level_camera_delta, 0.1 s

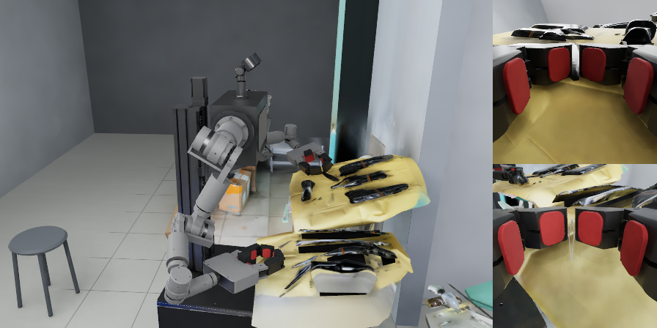R 120 865 1405, 76 6 64, 65 -5 -76, 2. L 391 786 2056, 29 6 -95, -91 33 -26, 2. Base. Camera 804, 0 34 94, 100 0 0

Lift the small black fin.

R500500500500500500498 L500500500500500500498 B500500500
